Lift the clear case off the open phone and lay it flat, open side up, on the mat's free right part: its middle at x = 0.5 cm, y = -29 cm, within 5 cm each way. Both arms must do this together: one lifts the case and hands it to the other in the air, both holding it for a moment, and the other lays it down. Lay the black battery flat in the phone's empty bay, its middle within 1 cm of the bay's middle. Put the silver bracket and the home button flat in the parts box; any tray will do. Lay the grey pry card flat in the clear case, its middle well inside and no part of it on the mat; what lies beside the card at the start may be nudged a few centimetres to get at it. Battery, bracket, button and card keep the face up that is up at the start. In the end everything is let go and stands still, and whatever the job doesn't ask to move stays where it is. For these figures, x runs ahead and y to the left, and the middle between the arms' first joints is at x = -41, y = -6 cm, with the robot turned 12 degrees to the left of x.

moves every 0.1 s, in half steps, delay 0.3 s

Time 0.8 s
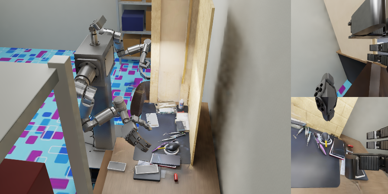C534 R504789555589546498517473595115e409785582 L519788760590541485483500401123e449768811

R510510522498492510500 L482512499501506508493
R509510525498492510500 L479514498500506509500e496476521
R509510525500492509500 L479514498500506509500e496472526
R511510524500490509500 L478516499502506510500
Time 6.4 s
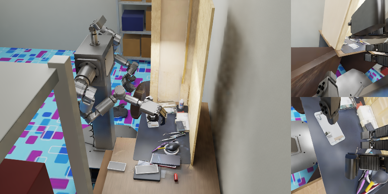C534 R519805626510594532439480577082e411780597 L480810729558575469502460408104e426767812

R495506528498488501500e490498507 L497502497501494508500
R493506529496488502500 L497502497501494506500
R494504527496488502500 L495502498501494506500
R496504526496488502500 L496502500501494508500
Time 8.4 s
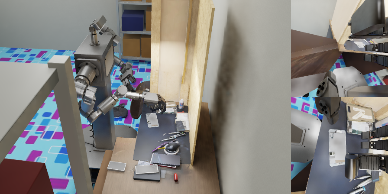C534 R517807655496597524411486544082e414780599 L476811724542589483531468411104e414765811

R493508527498490501500 L498502501503496507500
R494508525498490501500e500496509 L497502499502496505500
R494508525497490499500e497496508 L497502499501496506500
R491508528497490499500 L498502501501496508500
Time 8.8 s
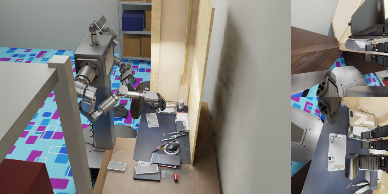C534 R516808662494597522408486537082e416779599 L476811724538591485536470412104e412765811

R492508526497490499500 L498502501502494505500
R492508526497490499500 L497500499501494506500
R492508526497488499500 L496502500501496506500
R494508525497490499500 L498502501502496505500
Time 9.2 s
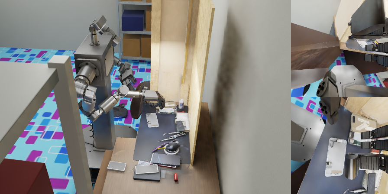C534 R515809667493598520406487531082e417779600 L476811723535593487540473413104e411764811

R495508522497492499500 L498502501501498506500
R496510520498492501500 L497502499500498504500
R495510518498492501500 L497502499502496504500
R496510515497492499500e498498505 L498502501502496505500
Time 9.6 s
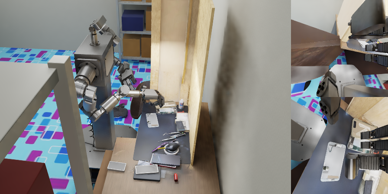C534 R514810673493598518403489523082e419779600 L475810723531594489545475414104e408763811

R496510515498492501500e497496508
R496508515 L498502501500498504500
R497508512500496500500
R498506510497494499500 L498502501502500504500
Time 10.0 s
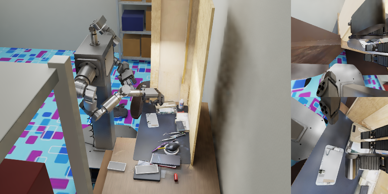C534 R514810677493598517402490517082e421778601 L475810722528595490549477416104e407763811

R495508509
R495508509500496500500 L498502501501498502500
R496508506
R496508506498496501500
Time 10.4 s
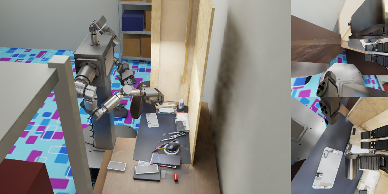C534 R514811680492598516401490514082e422777602 L475810722526596491550479416104e407763811

R496506506 L498502501501498502500
R497506503
R497508503497498499500 L499500498499498503500
R497508503
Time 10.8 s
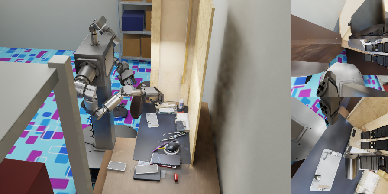C534 R514811681492598516401490511082e423777602 L475811722525596492551479417104e406763811

R499508503500498500500 L500500500501498502500
R499508503
R497508503498496501500 L499500498501498502500
R497506503
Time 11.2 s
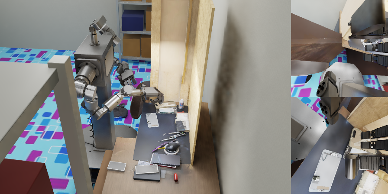C534 R514812682492598516401490510082e423777602 L474811722524597492552480417104e406763811

R497506503 L497500499501498502500
R497508503
R498510501498498501500 L500500500500500504500
R499508503
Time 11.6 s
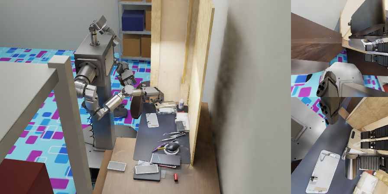C534 R514812683491598516401490508082e425777601 L474811722523597492553481417104e406762811

R497508503500496500500 L500500500501498502500
R496508502
R498504501
R497506499
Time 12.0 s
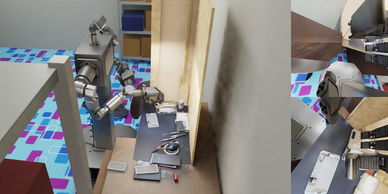C534 R514813684491598515401490507082e425777602 L474811722522597493554482418104e406762811

R495506498
R495506498
R497504499
hold
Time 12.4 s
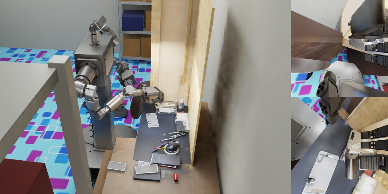C534 R515812685492598516401490506082e426777601 L474811722521597493554482418104e405762811

hold
R500504500
R500504500
R497504499
R498504501
R500506500
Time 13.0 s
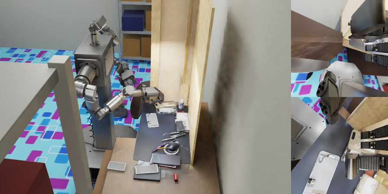C534 R514813684491598516401490506082e426777601 L474811722521597493554482418104e405762811

R500506500
R500504500
R500504500
R498506501
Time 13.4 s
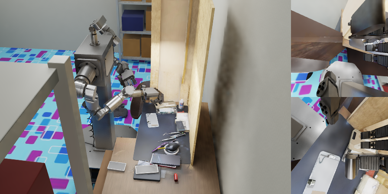C534 R514814684491598516401490506082e425777601 L474811722521597493554482418104e405762811

R498504501
R500504500
R499506498
R499506498
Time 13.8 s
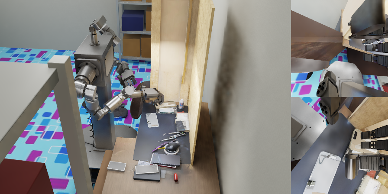C534 R514815684491598515401490506082e425777601 L474811722521597493554482418104e405762811

R498504501
R498504501
R500504500
R500504500
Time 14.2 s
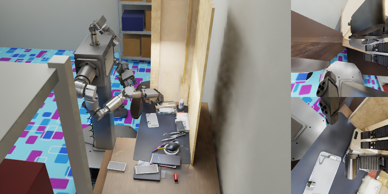C534 R514816684491598515401490506082e425777601 L474811722521597493554482418104e405762811

R498506501
R498506501
R500504500
R500504500
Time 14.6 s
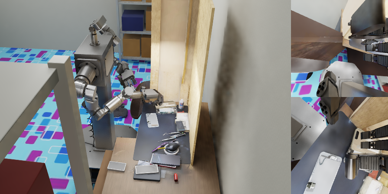C534 R513817684491598515401490506082e424777601 L474811722521597493554482418104e405762811

R500504500
R498506501
R498504501
R500504500
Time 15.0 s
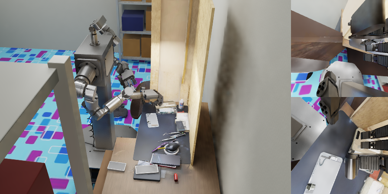C534 R513818684491598515401490506082e424777601 L474811722521597493554482418104e405762811

R500506500
R500506500
R500504500
R500504500
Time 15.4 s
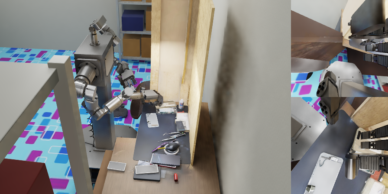C534 R513819684491598515401490506082e424777601 L474811722521597493554482418104e405762811

R500506500
hold
R500504500
R500504500
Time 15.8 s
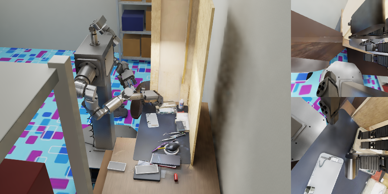C534 R513820684491598515401490506082e424777602 L474811722521597493554482418104e405762811

R500504500e508502494
R500506500e508502494
R500500500
R500500500
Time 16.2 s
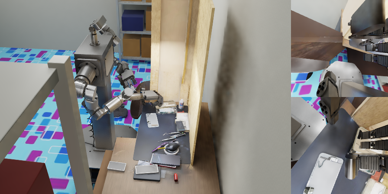C534 R513820684492598516401491506082e424777602 L474811722521597493554482418104e405762811

hold
hold
R489498496
R479496492500498500500
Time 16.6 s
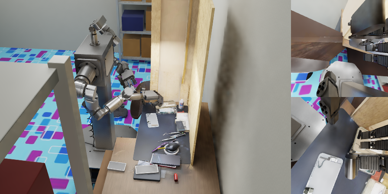C534 R514820684492598515401491506082e424777601 L474811722521597493554482418104e405762811

R474498490
R473500488500496500500
R474502490
R475502489501496502500
R475502489
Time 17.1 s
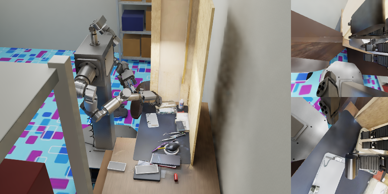C534 R510820683491598515401491505084e422779599 L474811722521597493554482418104e405762811

R474504490500496500500e464506494
R475504487e461504496
R473504488503498503500
R481502491
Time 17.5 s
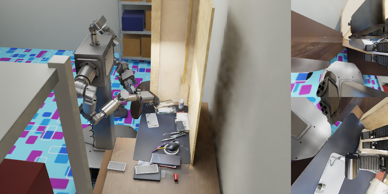C534 R504820680491599515400491502084e418781594 L474811722521597493554482418104e405762811

R481502491500496500500
R475502489e470502492
R475504489503496501500e463502495
R474504490
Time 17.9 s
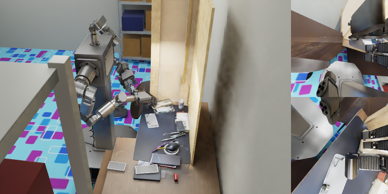C534 R500820678491598516400491500084e413782592 L474811722521597493554482418104e405762811

R479504492
R481504491500496500500
R476504486
R474506485500496500500e476502485
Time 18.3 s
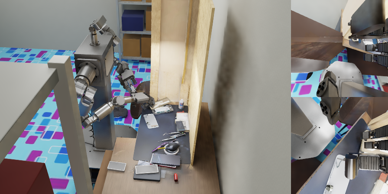C534 R495820676491598517400491497085e407783589 L474811722521597493554482418104e405762811

R474504485501496502500
R483504492
R483504492500496500500
R477504488
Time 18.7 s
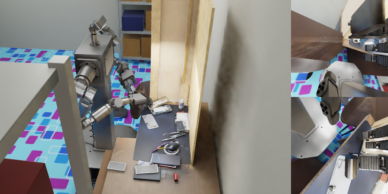C534 R490820673491598516400492494085e403784585 L474811722521597493554482418104e405762811

R474506485501496502500e475500487
R476504486
R475504489502498504500
R476506486500496500500
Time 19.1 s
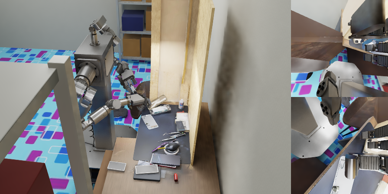C534 R486820671491598516401492491085e401785581 L474811722521597493554482418104e405762811

R476506485500496500500
R476504486
R477502488500496500500
R479502487500494500500
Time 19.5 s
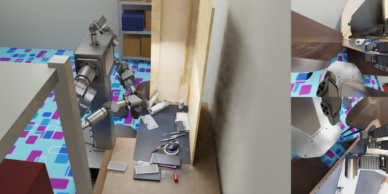C534 R481821668489598517401491489083e397785578 L474811722521597493554482418104e405762811

R478502486
R482502488500498500500e476494491
R485498491500496500500e483496492
R486492493
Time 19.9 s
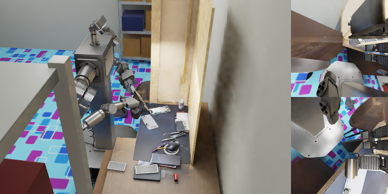C534 R476822665488598516401490486083e394785573 L474811722521597493554482418104e405762811

R501478487503496501500
R513466479503494501500
R514474476
R512484477
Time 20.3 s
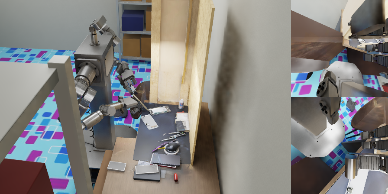C534 R473821663487598516402490484083e392784570 L474811722521597493554482418104e405762811

R512486477500498500500
R510488478
R509490481502498499500e500498485
R508490483e497498488
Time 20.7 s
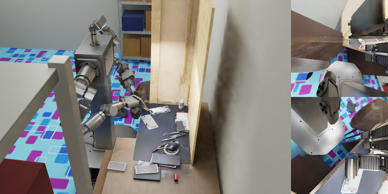C534 R475816658486598517402490481083e398786562 L474811722521597493554482418104e405762811

R505490487
R507492486
R507492486500498500500
R506494489500498500507
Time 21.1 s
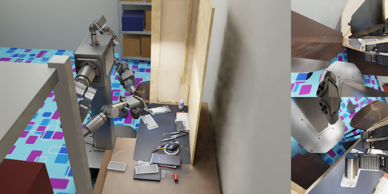C534 R477813654487598517403490480083e400786558 L474811722521597493554482418104e405762811

R504494489500498500507
R504494489
R505496491
R506496493
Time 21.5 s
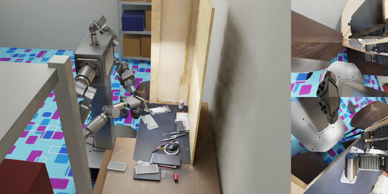C534 R478812652486597517403490478087e402785555 L474811722521597493554482418104e405762811

R504496494
R503496492
R504496494502500499500
R504496494
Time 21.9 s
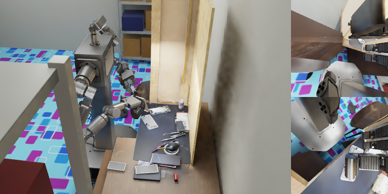C534 R478811650486597517403490478088e404785553 L474811722521597493554482418104e405762811

R502498495
R503498497
R503498497
R503498497
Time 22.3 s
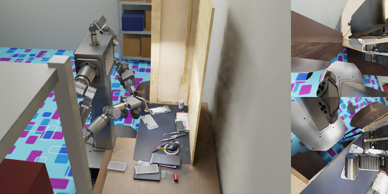C534 R479810649486597518403490478088e405785551 L474811722521597493554482418104e405762811

R502498495
R502498495e514498487
R503498497500498500500e514498487
R505498496
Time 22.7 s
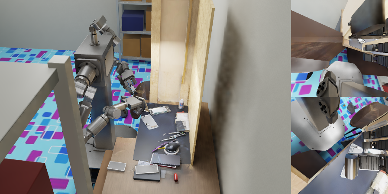C534 R479809648486597518403490478088e405785550 L474811722521597493554482418104e405762811

R501496497
R502496495
R503498497
hold
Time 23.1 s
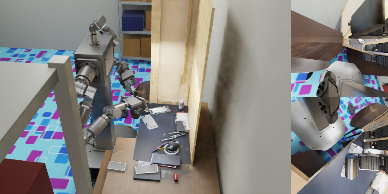C534 R479809647486597518403490477088e407784548 L474811722521597493554482418104e405762811

hold
hold
hold
hold
